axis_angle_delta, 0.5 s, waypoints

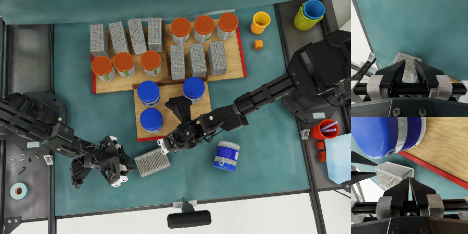R -141 32 41, -16 55 -82, 24 -78 -57, 0. L -183 161 38, -21 -50 -84, 89 25 -37, 18. Camera -236 12 930, 21 -1 -98, -10 -99 -1

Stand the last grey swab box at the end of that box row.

right position: -0.9 1.5 -0.2; rotation: 0.93 0.37 0.07 1.1
left position: 0.9 -2.1 0.5; rotation: -0.41 0.33 0.85 2.8; gripper: 1.8
